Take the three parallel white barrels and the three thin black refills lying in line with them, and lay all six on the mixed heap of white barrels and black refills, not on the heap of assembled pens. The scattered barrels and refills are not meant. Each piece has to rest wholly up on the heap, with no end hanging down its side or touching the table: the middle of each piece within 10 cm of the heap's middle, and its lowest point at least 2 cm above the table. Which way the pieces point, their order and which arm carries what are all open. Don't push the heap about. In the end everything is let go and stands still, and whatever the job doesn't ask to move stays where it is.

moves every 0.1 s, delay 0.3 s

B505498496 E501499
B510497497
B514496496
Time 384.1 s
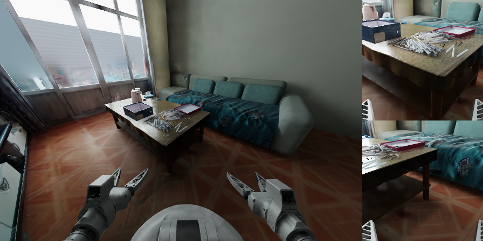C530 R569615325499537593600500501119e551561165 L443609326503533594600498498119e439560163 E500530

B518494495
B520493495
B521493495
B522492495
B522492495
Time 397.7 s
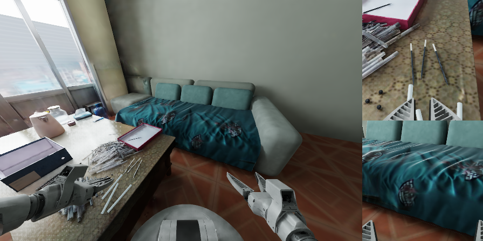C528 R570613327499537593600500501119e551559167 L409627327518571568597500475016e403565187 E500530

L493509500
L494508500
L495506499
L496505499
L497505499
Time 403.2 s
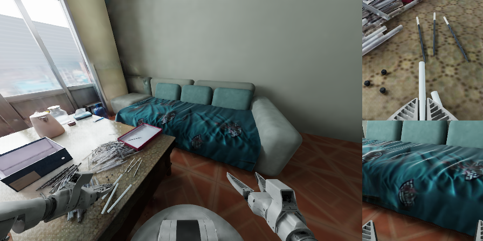C528 R570613327499537593600500501119e551559167 L405643329519573566596500473007e398563192 E500530

L500483500
L502476500
L503473501
L503483501
L503494501
L503498500
L503498501
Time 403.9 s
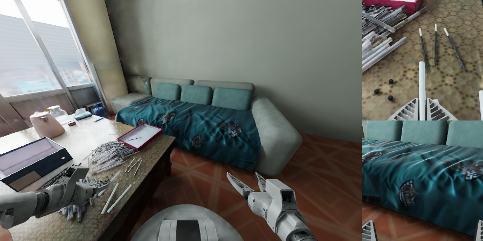C528 R570613327499537593600500501119e551559167 L405634329518573566596500473007e397562192 E500530

L502499501
hold
hold
hold
hold
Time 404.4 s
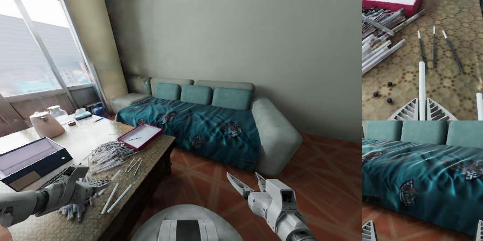C528 R570613327499537593600500501119e551559167 L405633329518573566596500473007e396563194 E500530

L493490509500499500494
L487480518500497500494
L481481525499496500494
L478486529499495500494
L475487532499495501494e482498534
L485491520500497501494e486491519
L484494519500496502494
L480497524499495501494
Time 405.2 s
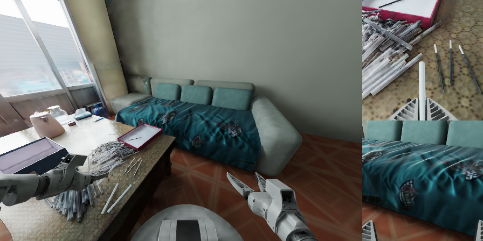C528 R570613327499537593600500501119e551559167 L397626340515574565598498479007e391565204 E500530

L476494531499494500494e486493534
L483493521500496500494e488487520
L482495520499496502494
L479498524498495501494
L476494530499494501494
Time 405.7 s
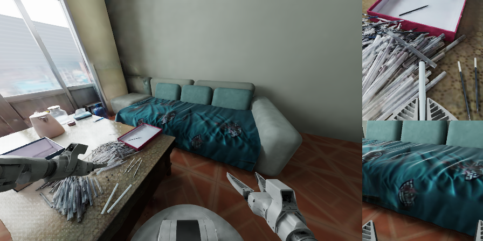C528 R570613327499537593600500501119e551559167 L389624351510575566599498487007e385562217 E500530

L475493532500494501494e489480529
L475494533500494501494e488473529
L473496528499495502494
L475495528500496501494
L475495531500496501494
